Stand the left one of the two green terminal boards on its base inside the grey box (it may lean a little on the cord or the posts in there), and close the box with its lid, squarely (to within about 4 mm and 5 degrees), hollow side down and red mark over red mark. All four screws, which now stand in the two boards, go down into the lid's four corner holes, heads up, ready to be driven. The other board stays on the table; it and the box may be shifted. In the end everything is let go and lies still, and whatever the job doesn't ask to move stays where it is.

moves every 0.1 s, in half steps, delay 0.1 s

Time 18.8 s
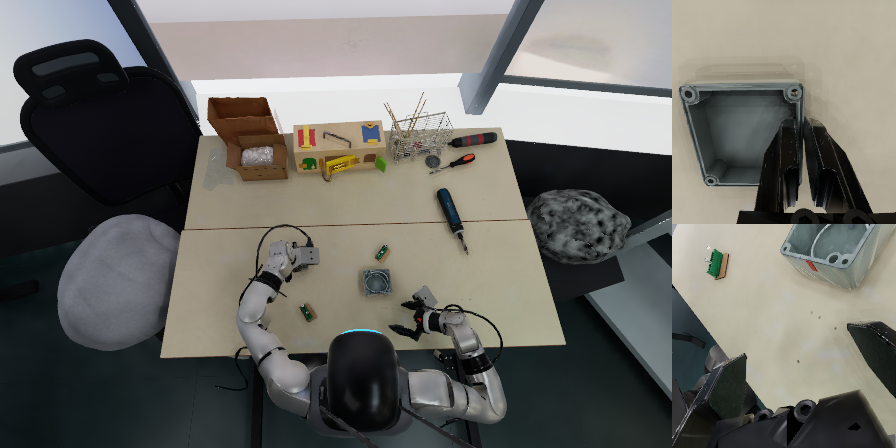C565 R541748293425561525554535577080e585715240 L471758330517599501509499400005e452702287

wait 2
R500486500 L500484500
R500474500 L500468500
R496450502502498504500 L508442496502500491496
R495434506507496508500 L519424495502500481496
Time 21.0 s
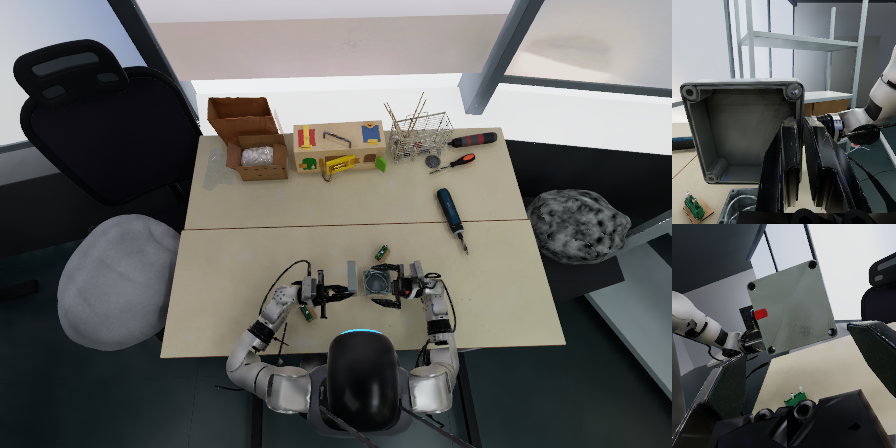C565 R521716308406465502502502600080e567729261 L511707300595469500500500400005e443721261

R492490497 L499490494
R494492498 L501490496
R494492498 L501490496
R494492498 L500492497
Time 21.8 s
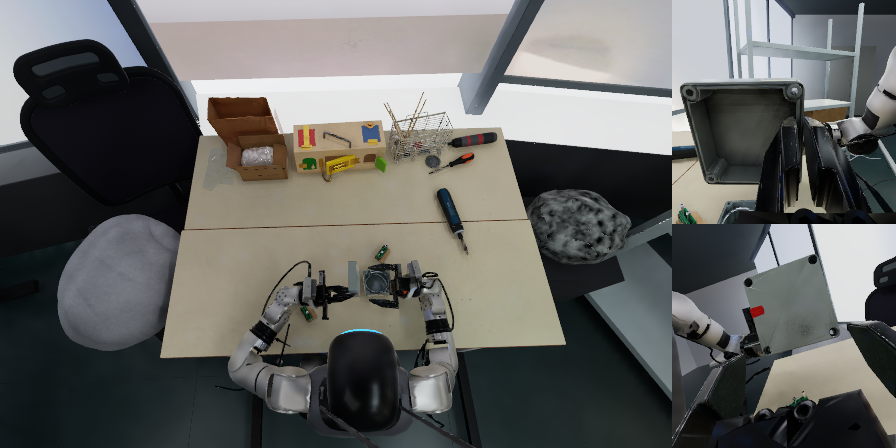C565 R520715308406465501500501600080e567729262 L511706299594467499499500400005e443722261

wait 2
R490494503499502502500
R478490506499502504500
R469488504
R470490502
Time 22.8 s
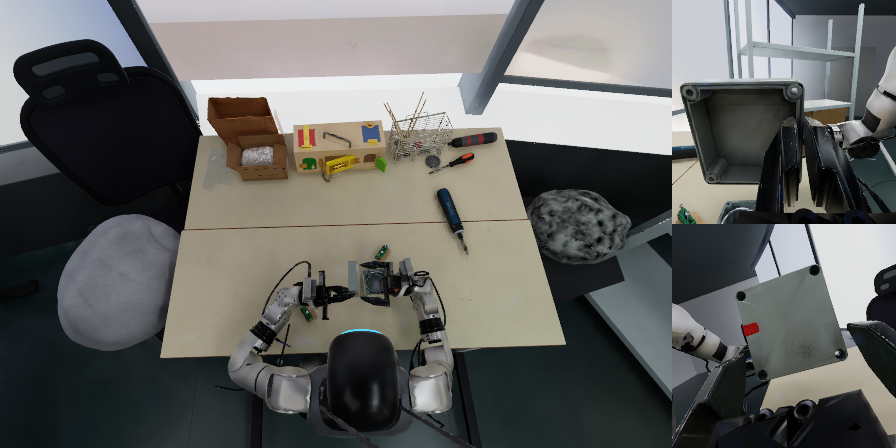C565 R514712309408462502501502600080e564730263 L511706299594467499499500400005e443722261

R487498497
R488494499
R490494500
R489494501
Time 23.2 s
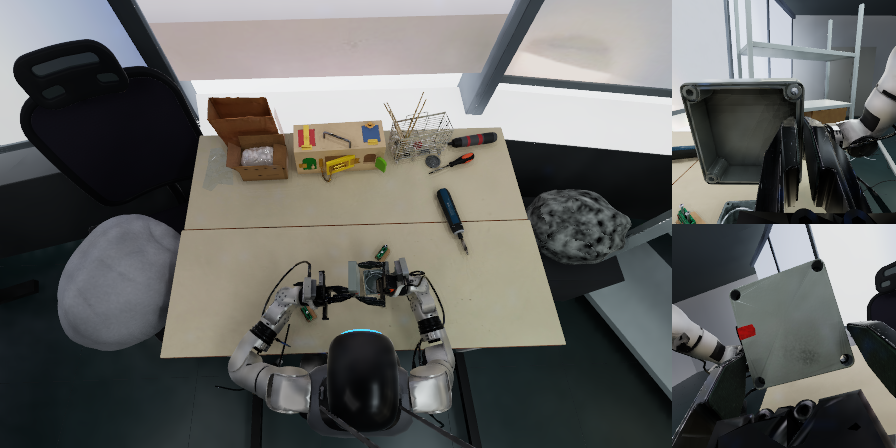C565 R511711309407463502501502600080e565730264 L511706299594467499499500400005e443722261

R492498501
R496500499
hold
hold
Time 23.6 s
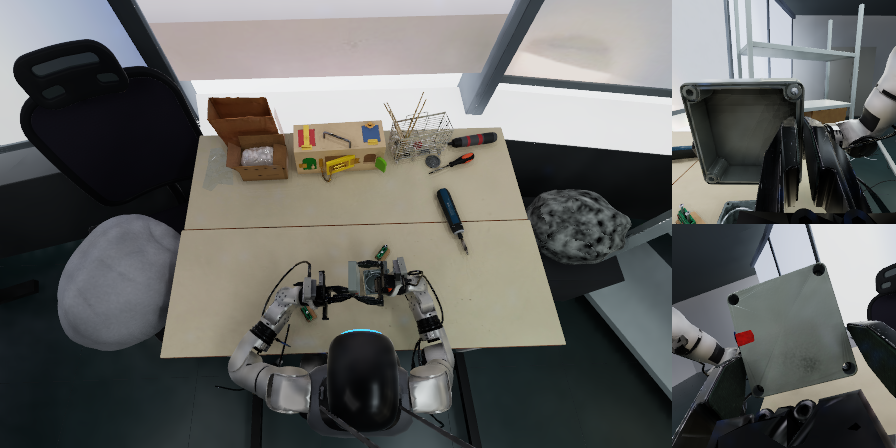C565 R510710309407462501501501600080e565730264 L511706299594467499499500400005e443722261

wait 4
R500502500498502499460
R500502500497502500460
R500502500499502502460
R499502502500500500460
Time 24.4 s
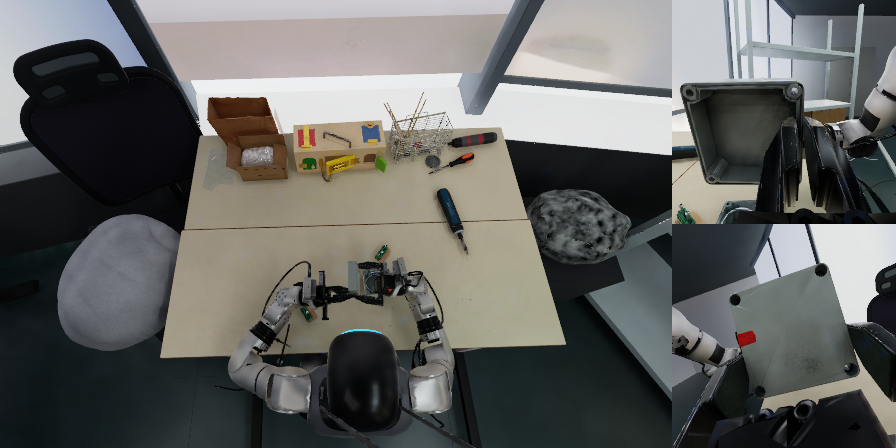C565 R510710309407462502501502600075e565730264 L511706299594467499499499400005e443722261

R499502502500500500460
hold
hold
hold
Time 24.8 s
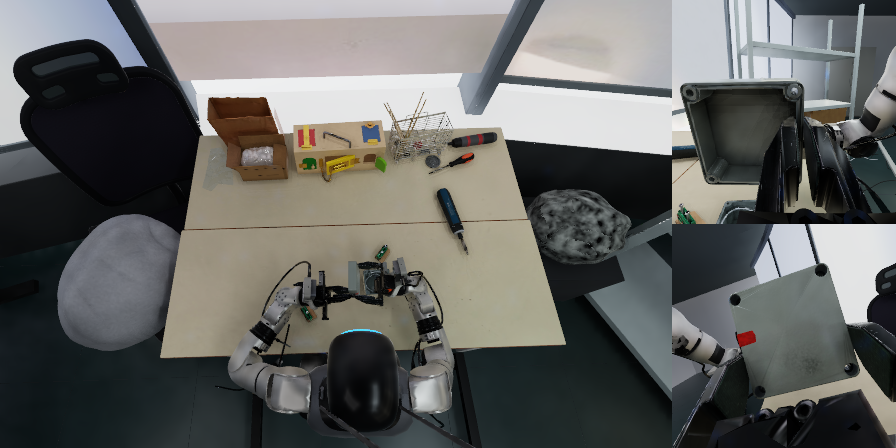C565 R510710309408462502501502600075e564730264 L511706299594467500499499400005e443722261

hold
L500500500500500500520
L500500500500500500520
L500500500500500500513
R503494500
R503494500
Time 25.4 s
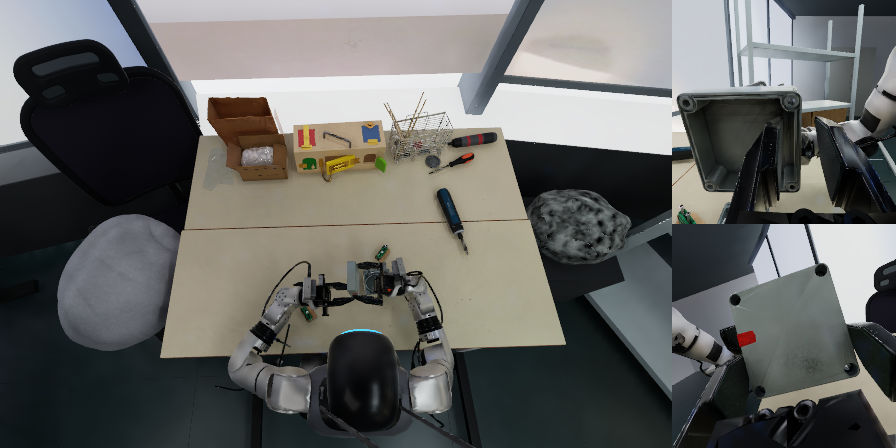C565 R510712309407464502502502600075e564730264 L511706299594466499499500400023e443722261

R503494500
R503494500
L490504500
L479508501
L456518501500498503500
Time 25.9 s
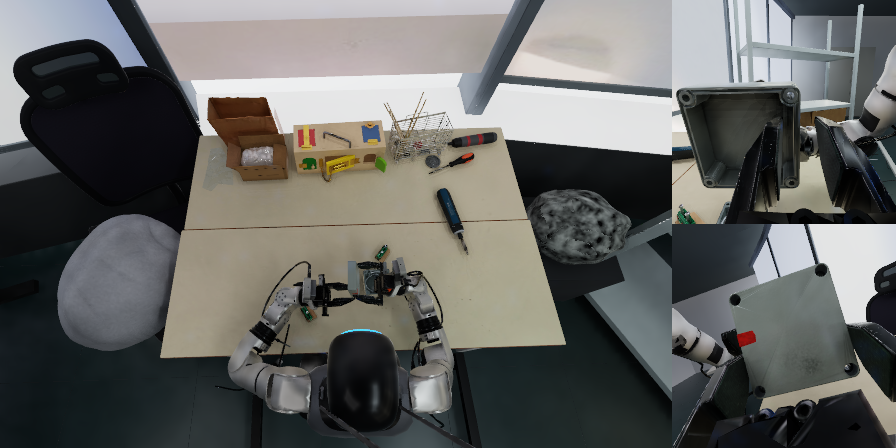C565 R510711309407463502502502600075e565730264 L510706299594467499499499400023e443721259

L439524503
R500510500499500489490 L428538498497488513500
R497518500499500479490 L425550495494480524500
R496538499499500456490 L424564487493472538500
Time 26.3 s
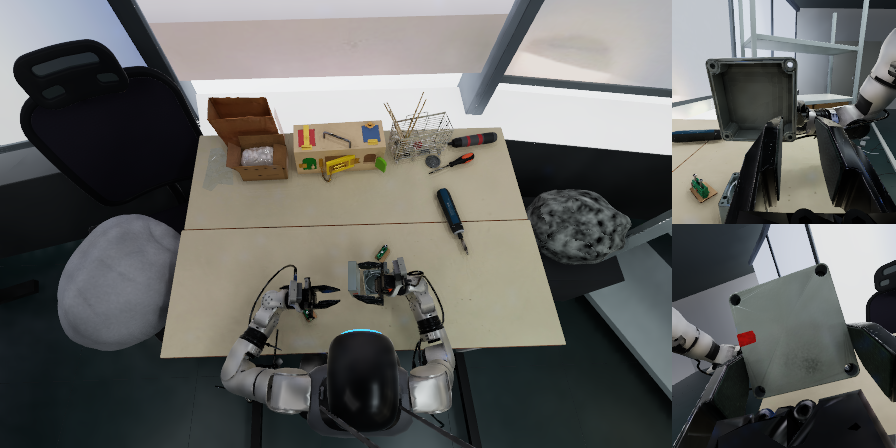C565 R510711309406465502502502600075e566729264 L500713299596473504503497400023e439719255

R492554497499500436490 L427570486493468545500
R494570498498500420490 L428576485494466551500
R492576497497500412490 L428576485492464552500
R496582499497500406490 L430574486494466551500
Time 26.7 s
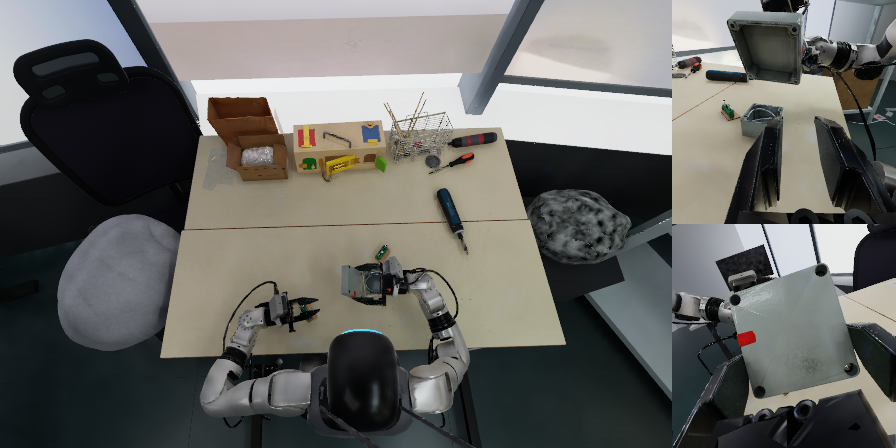C565 R509720309400504502502502600075e573723267 L487726295597500524524492403023e433709243

R498586499495502405490 L431570487495468549500
R503586500495504408490 L439562491497472543500
R508586499497504409490 L446556491495476539500
R513576503496506421490 L461550495498484529500
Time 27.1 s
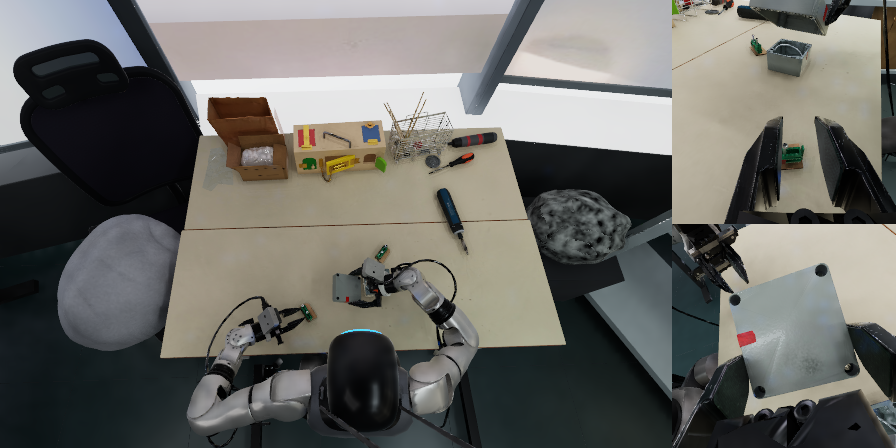C565 R508732308417556499500502600075e574713276 L476739292586528542544496411023e431702237

R515564504497506432490 L472548496498490519500e507518485
R514548505497506452490 L484542498499496512500e509530489
R514534508500506464490 L489540494497498508500
R511520511502508481490 L492526494496502505500
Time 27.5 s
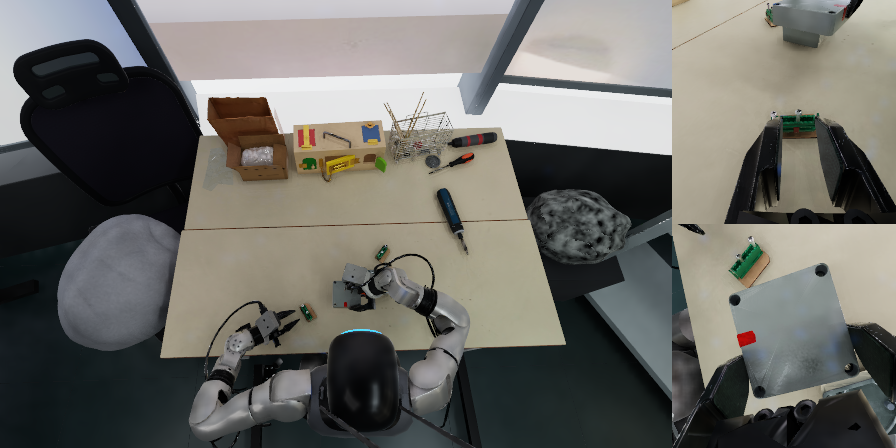C565 R508742306443582497500503600075e568708285 L472746293581536547550501414023e432703234

R507508513505506491490 L495518491
R503502515504504498490 L496510492
R500498513 L498508493
R501496516 L498506493
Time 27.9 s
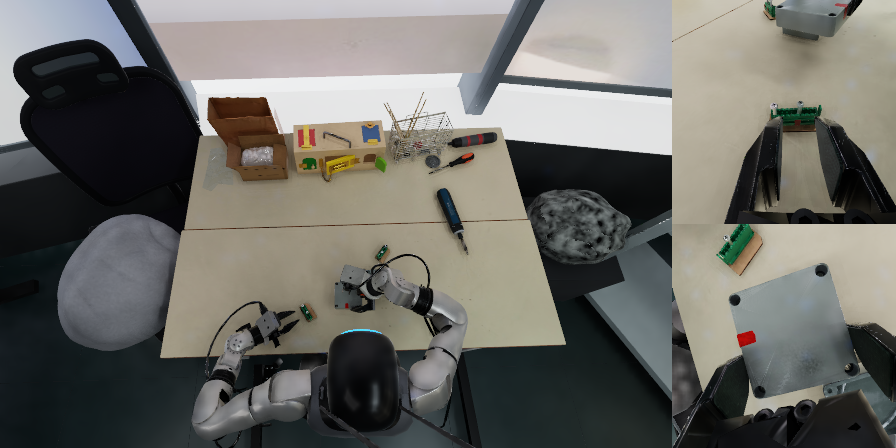C565 R509744306448585497501504600075e567707286 L472748293581537546550500413023e433705234

R501496516506504499490 L496506495
R500496513 L496506495
R499496507 L498504496
R501498506 L498502496
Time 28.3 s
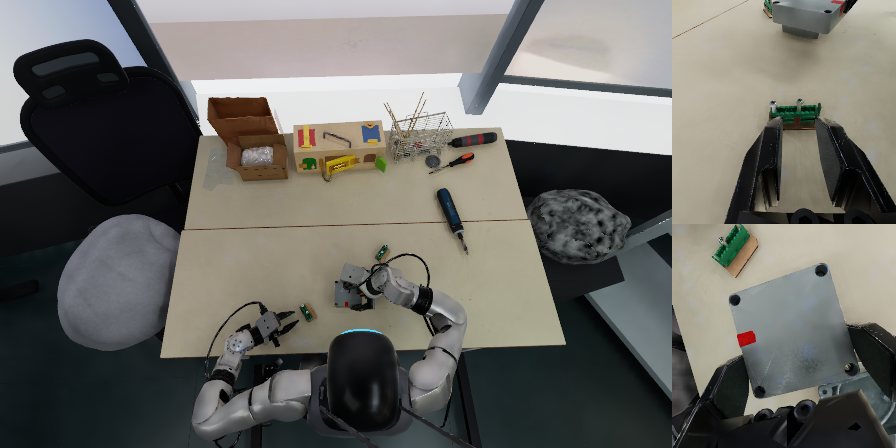C565 R509744307448586499503502600075e567707286 L471748292580537546550500413023e433705234

hold
hold
hold
hold
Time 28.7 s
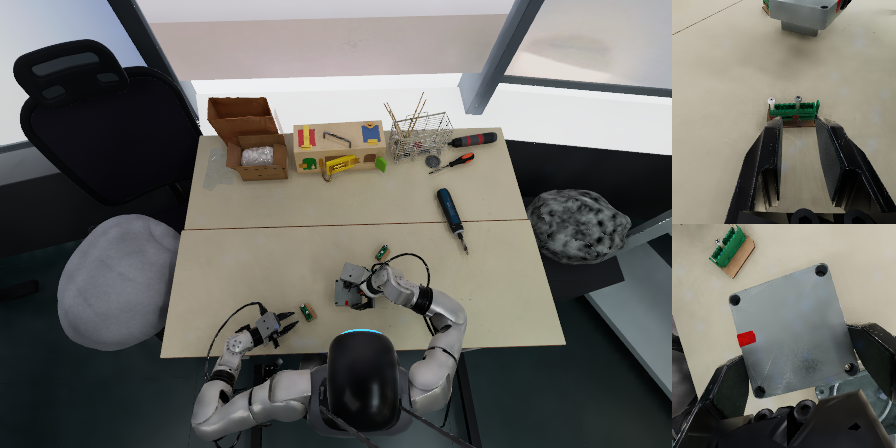C565 R510744308448586500503502600075e567707286 L471748292580538546550500413023e433705234

L509504505500500500493
L517508508500500500493
L526512512
L527516514
L530516513
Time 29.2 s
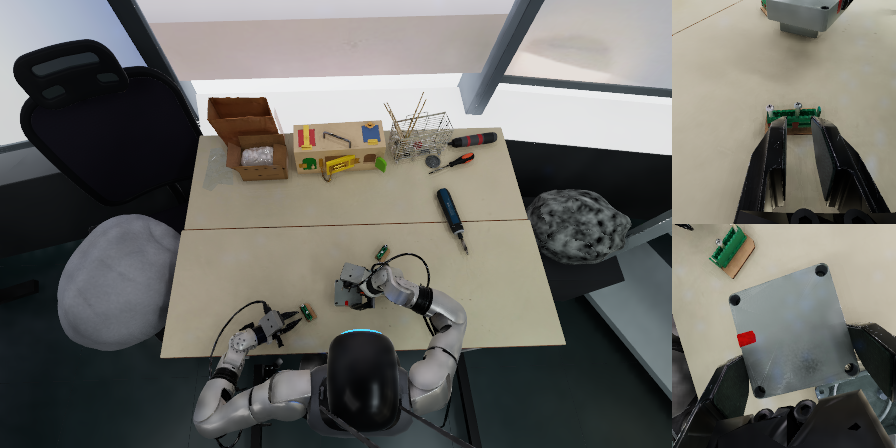C565 R510744308448586500503502600075e567707286 L474749293581538546549500413017e433707235

L530518513
L527516511
L524514508
L515508504
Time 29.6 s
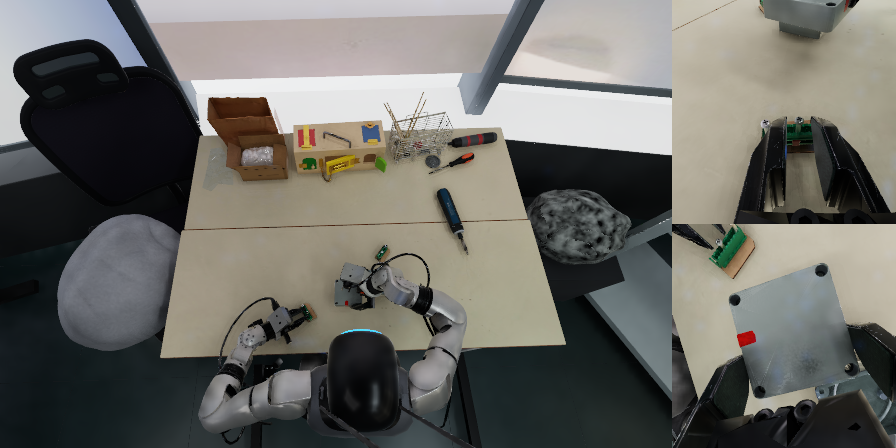C565 R510744308448586500503502600075e567707286 L479752296581538546549500413017e434710237

L509504502
L503500502
L503500502
L505500504
L503500502
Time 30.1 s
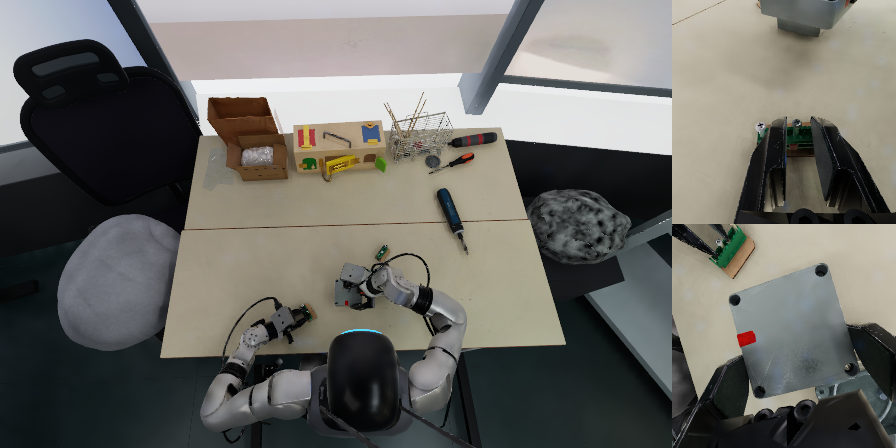C565 R510744308448586500503502600075e567707286 L480753296581538545549499413017e435711237

hold
hold
hold
L502500501500500500490
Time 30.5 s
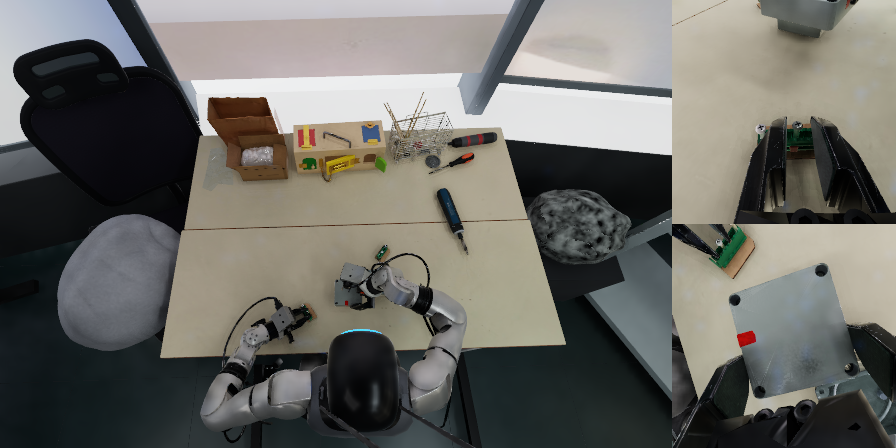C565 R510744308448586500503502600075e567707286 L480753296581538545549499413017e435711237

L502498501500500500490
hold
hold
hold
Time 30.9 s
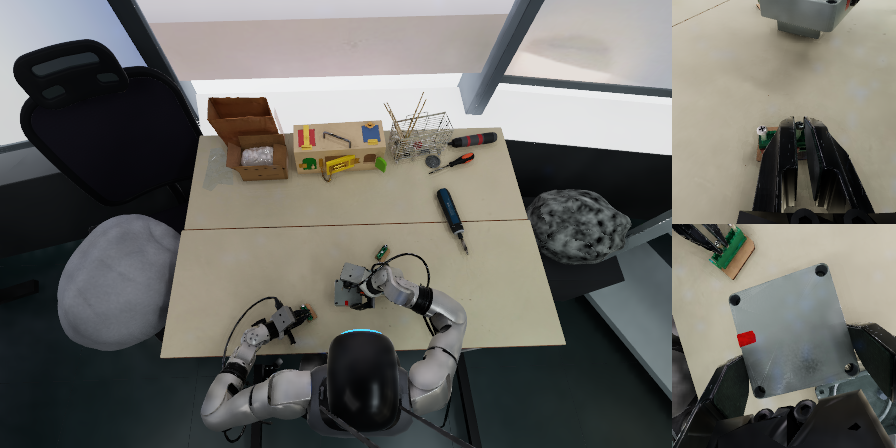C565 R510744308448586500503502600075e567707286 L480753296581538545549499413007e435711237

hold
L497494500
L497488500
L499484502
L499480502
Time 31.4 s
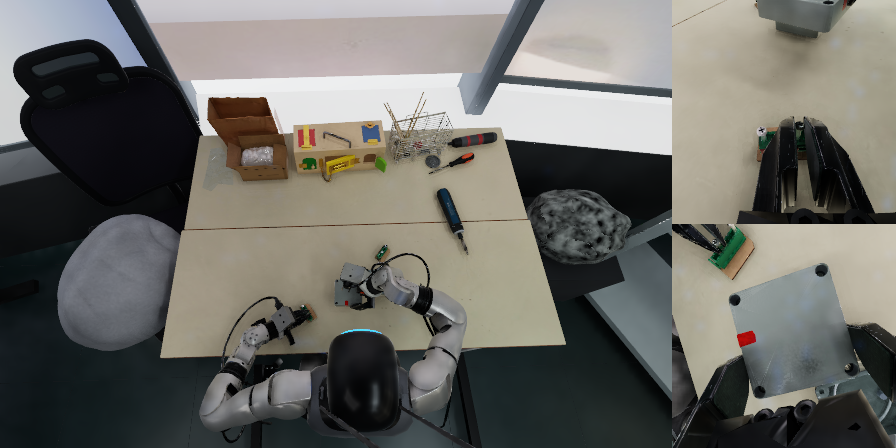C565 R510744308448586500503502600075e567707286 L480752296581539545548500412007e434710238

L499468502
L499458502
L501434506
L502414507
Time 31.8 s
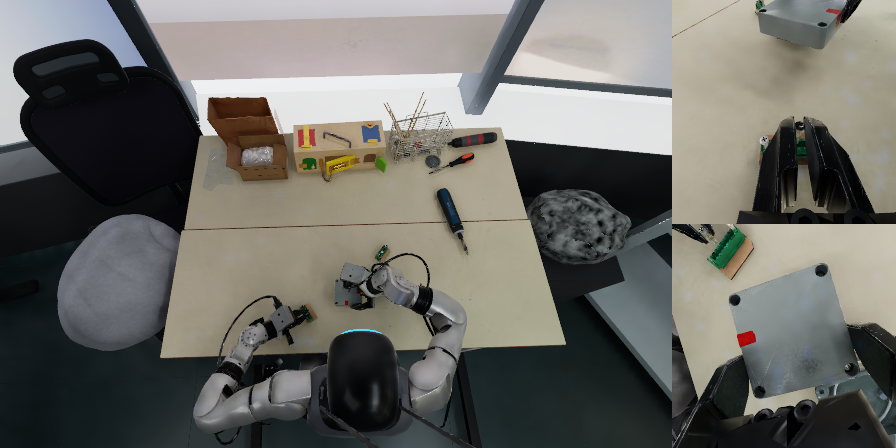C565 R510744308448586500503502600075e567707286 L480747295580540544548500412007e432705237

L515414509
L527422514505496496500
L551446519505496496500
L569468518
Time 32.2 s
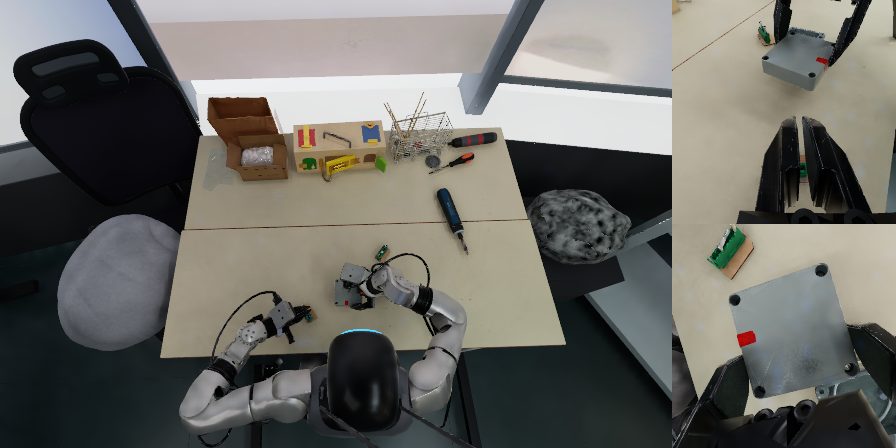C565 R510744308448586500503502600075e567707286 L483734296580540545549500413005e430695239

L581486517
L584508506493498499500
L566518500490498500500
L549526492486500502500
